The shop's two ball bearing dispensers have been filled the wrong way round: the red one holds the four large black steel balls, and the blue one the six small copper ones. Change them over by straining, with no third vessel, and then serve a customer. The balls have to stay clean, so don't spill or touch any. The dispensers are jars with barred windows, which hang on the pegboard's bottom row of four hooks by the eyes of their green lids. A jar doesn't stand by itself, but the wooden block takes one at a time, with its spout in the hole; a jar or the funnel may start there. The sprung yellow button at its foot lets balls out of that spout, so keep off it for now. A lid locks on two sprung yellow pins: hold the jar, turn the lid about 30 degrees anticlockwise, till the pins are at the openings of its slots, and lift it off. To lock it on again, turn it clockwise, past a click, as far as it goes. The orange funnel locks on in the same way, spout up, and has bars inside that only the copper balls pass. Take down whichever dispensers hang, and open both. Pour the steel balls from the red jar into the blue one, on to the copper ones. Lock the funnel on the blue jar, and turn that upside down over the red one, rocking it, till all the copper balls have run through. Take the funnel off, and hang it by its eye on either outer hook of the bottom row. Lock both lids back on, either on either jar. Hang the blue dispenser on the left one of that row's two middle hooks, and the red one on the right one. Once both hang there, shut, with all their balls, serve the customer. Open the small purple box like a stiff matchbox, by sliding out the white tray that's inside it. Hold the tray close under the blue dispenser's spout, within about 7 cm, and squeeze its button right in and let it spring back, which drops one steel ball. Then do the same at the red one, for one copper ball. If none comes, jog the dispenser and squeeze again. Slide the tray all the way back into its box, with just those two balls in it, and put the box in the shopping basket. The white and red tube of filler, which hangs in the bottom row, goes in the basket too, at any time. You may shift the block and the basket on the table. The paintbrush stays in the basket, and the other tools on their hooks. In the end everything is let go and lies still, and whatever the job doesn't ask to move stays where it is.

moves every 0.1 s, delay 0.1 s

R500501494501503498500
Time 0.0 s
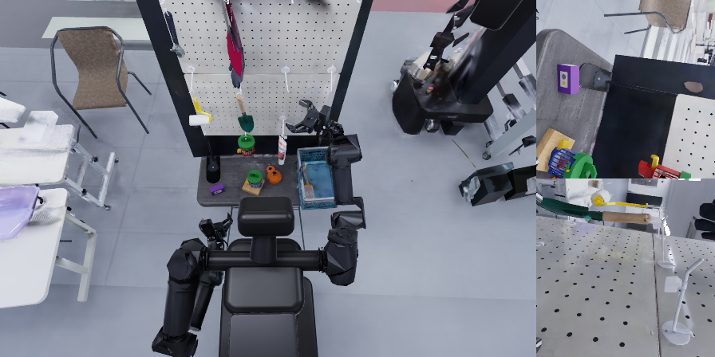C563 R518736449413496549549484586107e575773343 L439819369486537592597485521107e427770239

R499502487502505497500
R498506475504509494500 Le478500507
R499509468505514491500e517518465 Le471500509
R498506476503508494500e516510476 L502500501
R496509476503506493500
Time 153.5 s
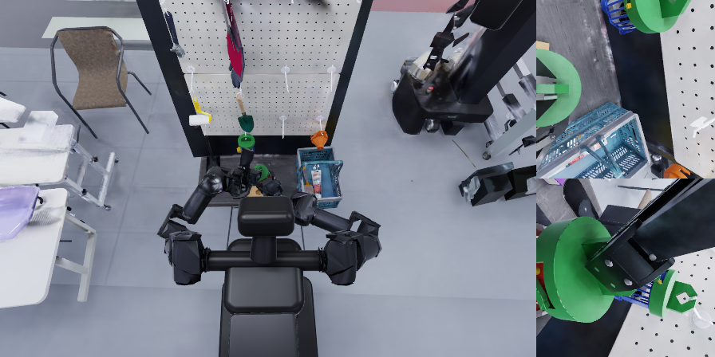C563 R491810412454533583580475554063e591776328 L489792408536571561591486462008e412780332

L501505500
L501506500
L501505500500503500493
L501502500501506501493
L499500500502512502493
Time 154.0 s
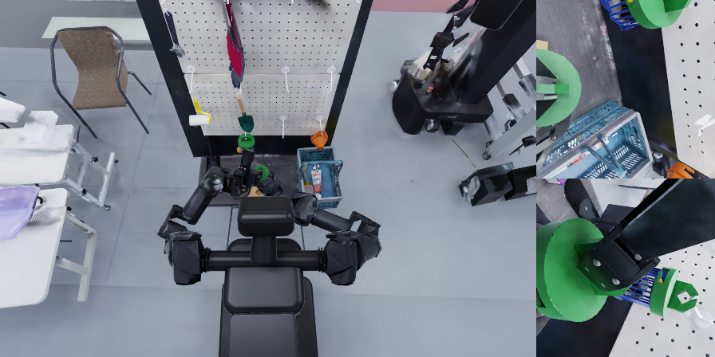C563 R492810412454533583580475554063e591776328 L489793409539571559590486458008e411779333

L499500499503516503493
L499499499504517503493
L500499499504517503493
L500499499504517503493e476476510
L500499499504518503493e475473510
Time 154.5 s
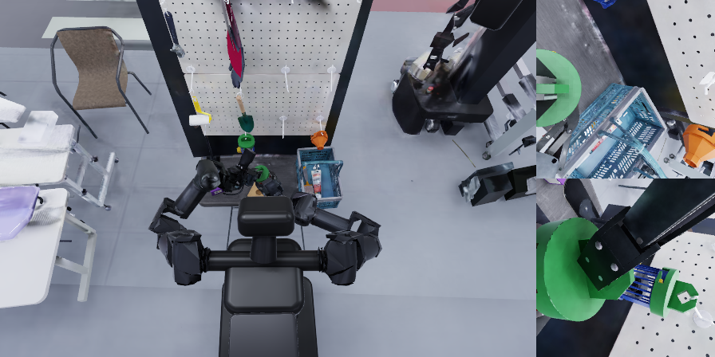C563 R492810412454533583580475554063e591776328 L489793409551569551575493434008e404772336

L500499498505518503493
L500499498505518503493
L500500498502511502493
hold
hold
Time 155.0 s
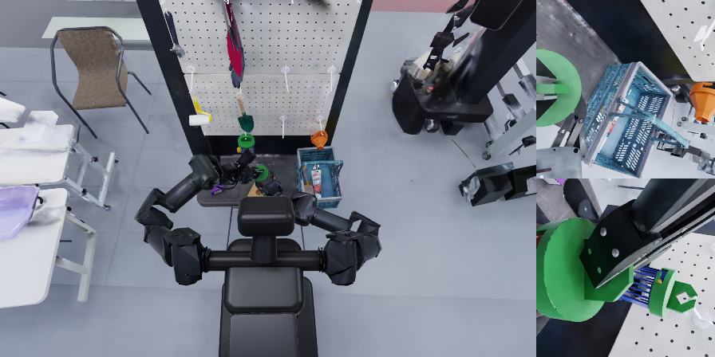C563 R491810412454532583580475554063e591776328 L489793408560569541556501417008e395762340

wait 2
L501500499500500500529
L501500499500500500529
L500500500500500500522
L500500500500500500506
hold
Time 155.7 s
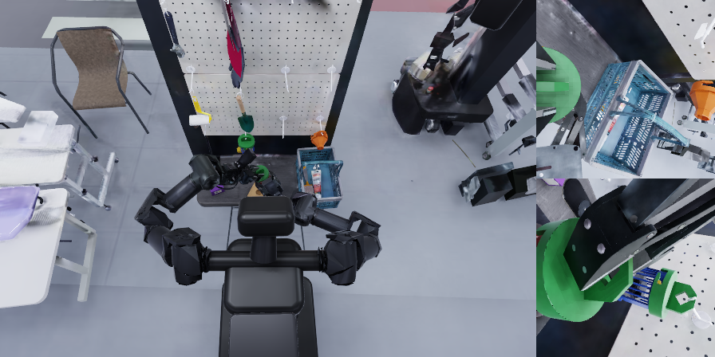C563 R491810412454532583580475555063e591776328 L490793408560569540555500417035e395762339

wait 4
L493493497
L487486492
L476483492500500501535
L471483490500500502535
L477488494500500502523
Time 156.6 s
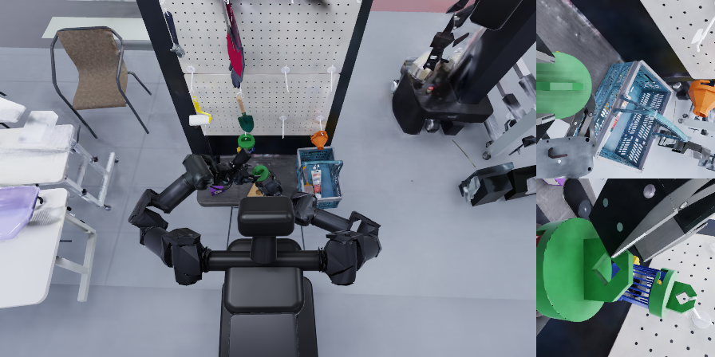C563 R491810412454532583580475554063e591776328 L481787404560570539555500416064e390758337

R502499502500502501490 L479504500499501503507
R504498503500503501490 L475518503497502505500
R504498503500503502490 L473521505497501506500
R505497505499504502490 L474522506497501506500
R506496507499505502490 L474525507497502506500
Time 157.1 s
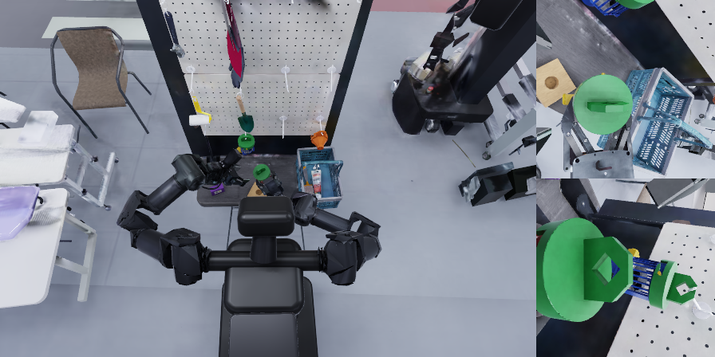C563 R493809413457532585583477551063e591777327 L470794405555576534552501415070e384753334

R507495508500505502490 L474527507497502507500
R505497504500503502490 L482518504498501505500
R506497505499504502490 L483517505498501504500
R508496508499506503490 L477522507497501505500
R509494509499507503490 L473526507496501506500
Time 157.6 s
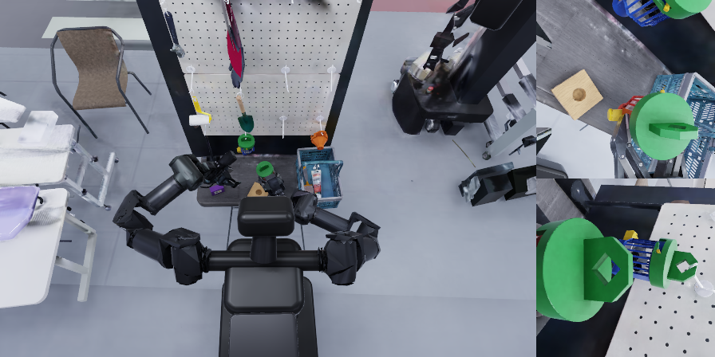C563 R496807417463532587587480544063e590777327 L460804407549582530549502413070e382751333

R506497506499505502490 L482517505498501504500
R506496506500505502490 L481517505498501505500
R508496508499506503490 L477522506497502506500
R509494510499507504490 L473526507496501506500
R507495507500505503490 L481518505497500504500
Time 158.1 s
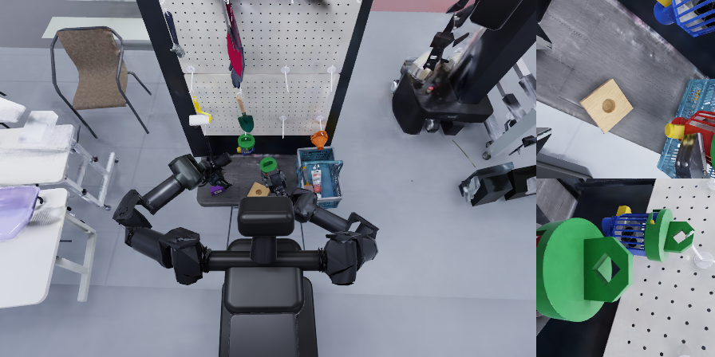C563 R500805421471531590593485535062e589778326 L449815410542588524546502411070e382749333

R506496506499505502490 L481518505498501504500
R509496508499507503490 L479522507498502506500
R510494510500507503490 L474526506496502507500
R507497507499505502490 L484516504497501504500
R506496507499505503490 L482517505498501504500
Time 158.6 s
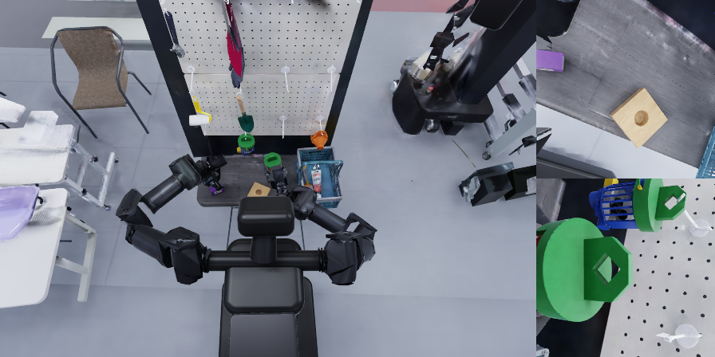C563 R505803425480531593596490524062e587780326 L439826412534592518544501410070e383750335

R508495508499506503490 L479522507498502505500
R510494510499507503490 L474527506496501506500
R507496507500505502490 L483517504497501504500
R507496507500505502490 L483518505498501504500
R509496508499507503490 L479523507498502505500
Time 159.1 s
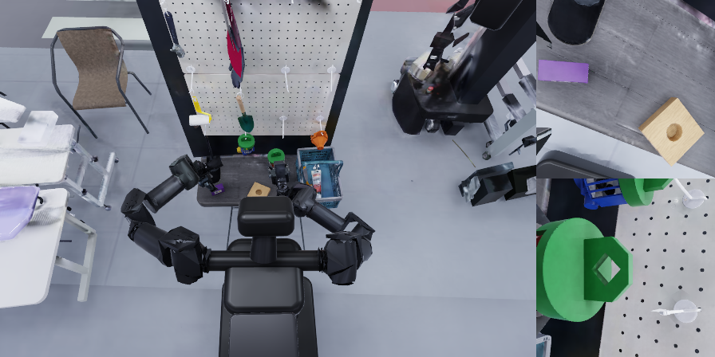C563 R509801428488532594599494515062e584780327 L429836415527595513541501409070e385751338

R509494509499507504490 L477526505497501506500
R506496506500504503490 L484517504498501504500
R505497506500504502490 L493515503
R505497505499504501490 L496516503499500501500
R504496505499503502490 L498517501
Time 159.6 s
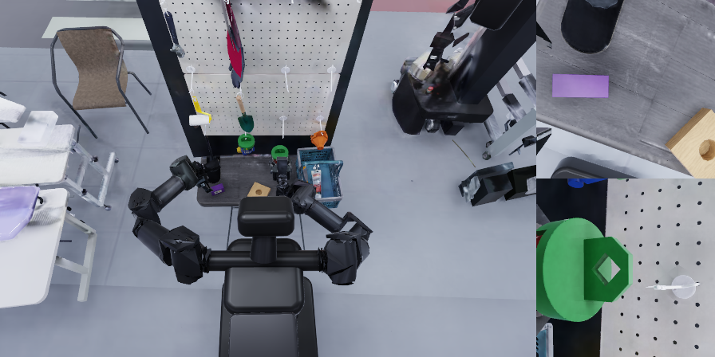C563 R512799432496533594600499504062e582781328 L422846417521597509539500408070e390753341

R504496505500503501490 L498514501499500501500
R504497504500503501490 L498512500
R502497504 L498510500
R503497504500502501490 L498509500500500501500
R502497503e495503498 L498508500
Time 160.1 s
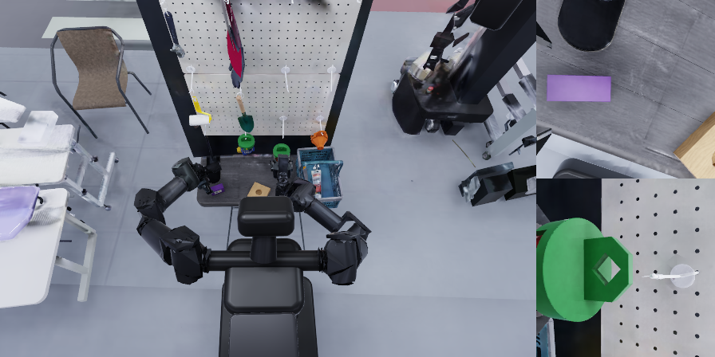C563 R514799434499534594600500500062e581782328 L421851418520598509539500408070e393756342

R502496503501502501490 L500508500
R502499501 L499508500499500501500
R501500501 L499505500
hold
hold
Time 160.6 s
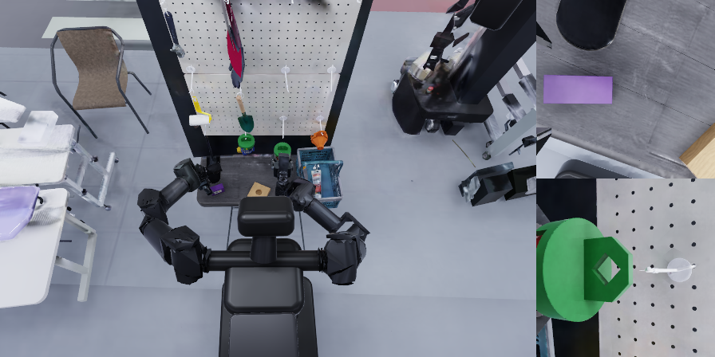C563 R515798434501533594600501498062e579782328 L421855418519598508539500408070e395757343

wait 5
R500497502
R500494505499499500490
R500489511
R501484516499499500490
R501487518
R501491518
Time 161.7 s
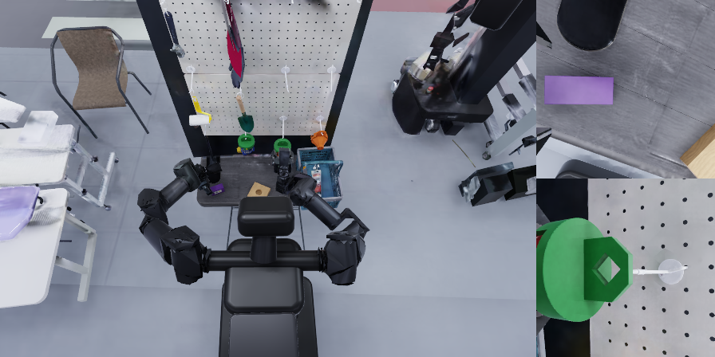C563 R515794439500535594600501500062e579781331 L421855418519598508539500408070e395757343

R501497511
R500501508
R500503508
R500502508
R500501506
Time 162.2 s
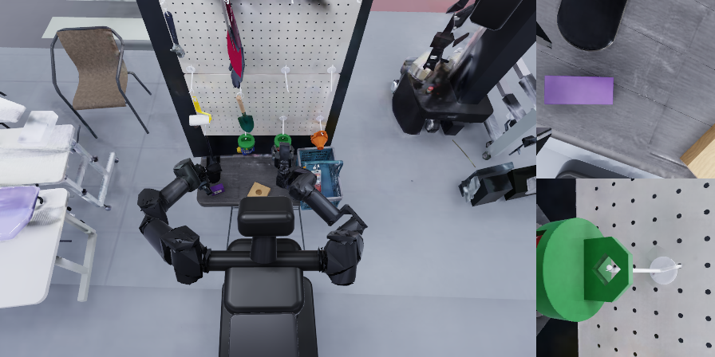C563 R515794445500535594600501500062e577780334 L421855418519598508539500408070e395757343

R500503504
R499505503
R499507502
R499505501
R499503500
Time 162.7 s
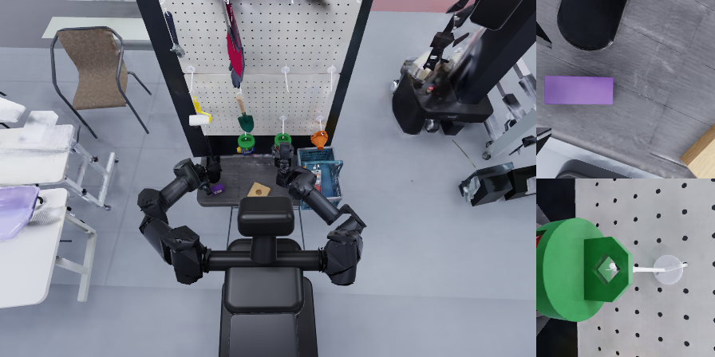C563 R515796446500535594600501500062e576780335 L421855418519598508539500408070e395757343

hold
hold
hold
R499501499500499500531
R500501499500499500531
R501501499500500499526
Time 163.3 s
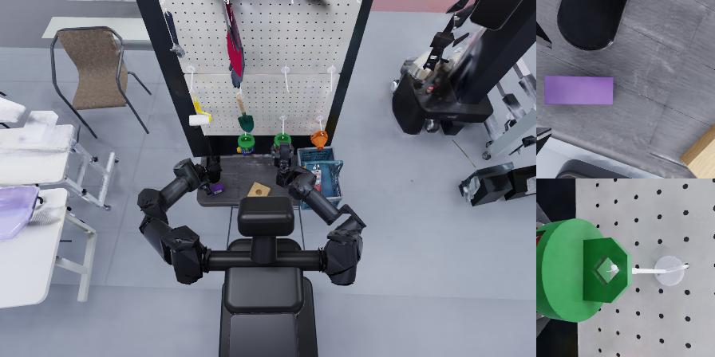C563 R515796446499535594600502500084e576780335 L421855418519598508539500408070e395757343

R500501499500500499508
hold
hold
hold
hold
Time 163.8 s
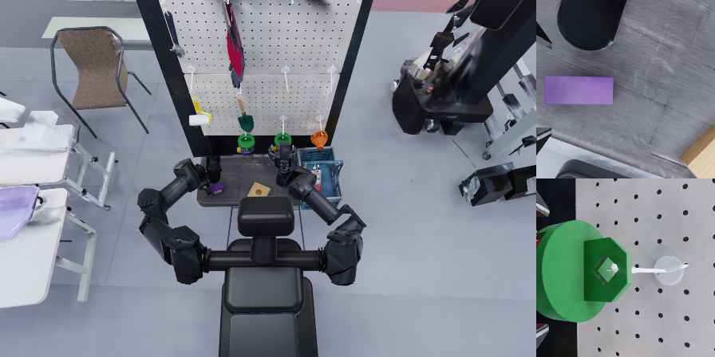C563 R515796446500535594600501500092e576780335 L421855418519598508539500408070e395757343

hold
R500499494 L501504500
R500497489 L502508500
R500495480 L503514499
R500493476 L502516499
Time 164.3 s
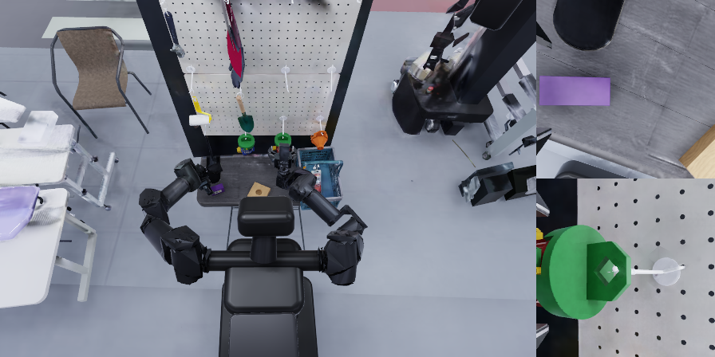C563 R515795443500534594600501500092e577780334 L422856419519598508538500408070e396758344

R500494479 L501514499
R501495483 L500511499
R502496485 L500511499
R501497488 L501510499
R501498490 L501508499
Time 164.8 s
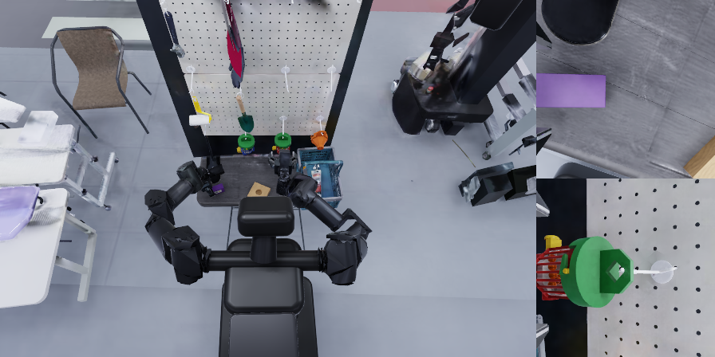C563 R515791433499534594600501500092e581781329 L423862419519598508538500408070e400761345

R501498492 L500507499
R501498493 L500506499
R501498493 L500506498
R502498493 L501506499
R502499494 L500506499
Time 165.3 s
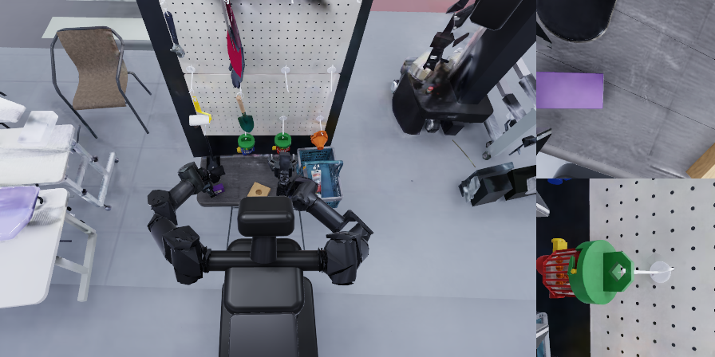C563 R515790430499534594600501500092e582781328 L423865419519598508538500408070e402762346

R502500497 L499504499500500500460
L499502498500500500460
L499501498500500500460
L499501498500500500461
L497502499500500501471
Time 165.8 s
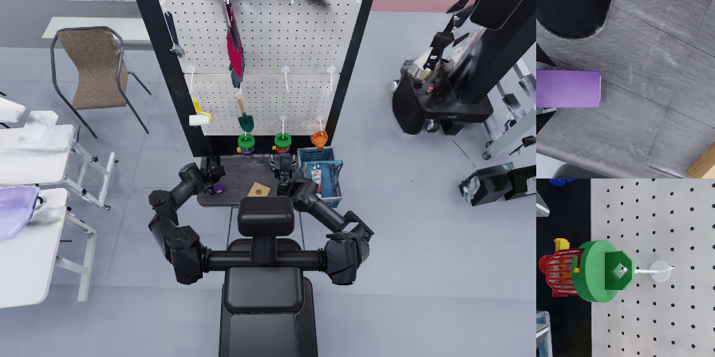C563 R515790429499535594600501500092e583781327 L424866419520598508538500407030e403763346

L498501499500500501471
L498501499500499500471
L498502498
L498502498
L498501498
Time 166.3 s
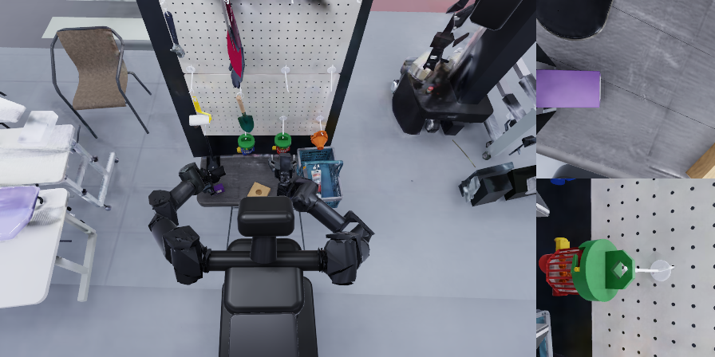C563 R515790429499535594600501500092e583781327 L424866419520598508538500408030e403763346

L498501498
L498502498
L498502499
L498501499
L498501498
L498502498
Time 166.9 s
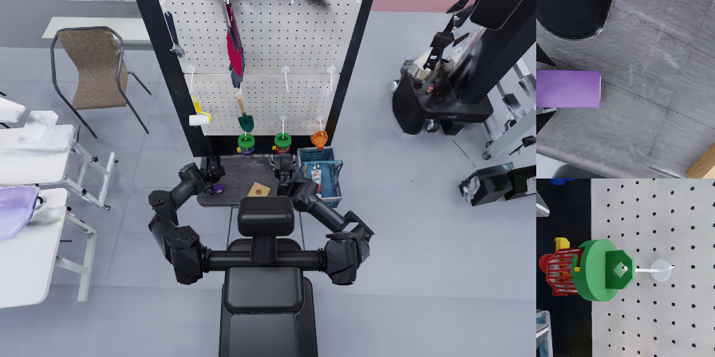C563 R515790429499535594600501500092e583781327 L424865419520598508538500408030e403763346

L498502499
L498501499
L498501498
L498502498
L498502498
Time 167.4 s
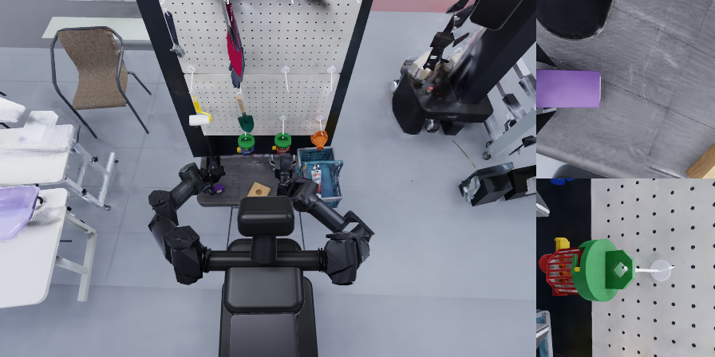C563 R515790429499535594600501500092e583781327 L424865419520598508538500408030e403762346

L498501499
R498502498501498499460 L498492498
R497503496502495497460 L498483498
R494507491504492494460 L503471501502503500490
R493508489506490492460 L509465501505505499490
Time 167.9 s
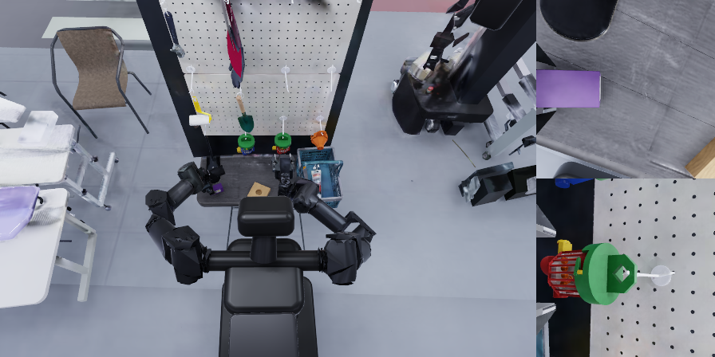C563 R515790428496532595600498505056e585781326 L423861418519598508538500408030e399761344

R494508491503493495471 L508476500504504499490
R494508491503492494485 L514484498506507498490
R491508489506488492500 L521483498511512497490
R491511487507487491500 L524482495512514497490
R491511486507487490500 L526483493512514497490
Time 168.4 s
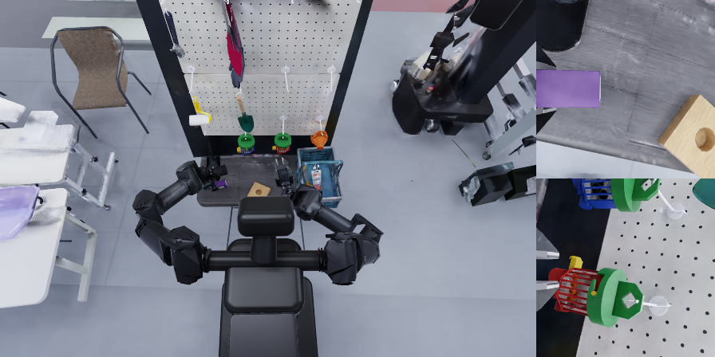C563 R511794422481523595595481523022e593777324 L432848419525595520522515404030e390755339

R491512486506487490500 L527483494512514497490
R491511487507487490500 L526484493512514497490
R492511487507487490500 L526484494513514497490
R492513487506487490500 L525484493512514497490
R492512488507488490500 L525484493512514497490
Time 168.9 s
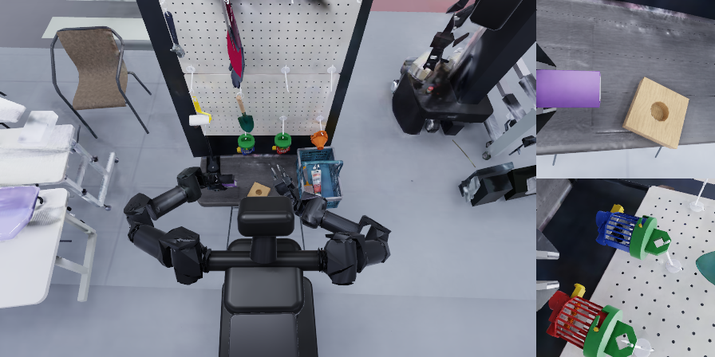C563 R507799416464516592584463540022e599773322 L445840417535588533500535406030e385753334

R492511488507488491500 L524483494512514497490e494501490
R492512487506487491500 L524484493512514497490e495502491
R493512487507487490500 L525483495512513497490
R493512487507487490500 L524482496512513497490
R492512487507487490500 L525482495512513497490
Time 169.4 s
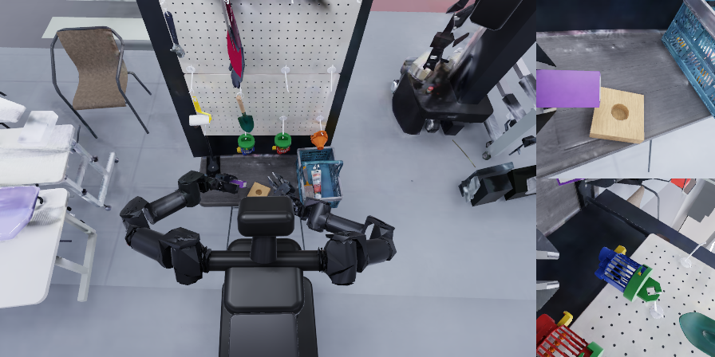C563 R502805408444512582563442552022e603770322 L460830415550576542478558422030e382753331

R492511488507487490500 L523482496513513497490
R492512488507487490500 L525482495513514497490
R494511489506489491500 L521484496511512497490
R495509491505491492500 L518486497509510497490
R495507493505492494500 L515489498508508498490
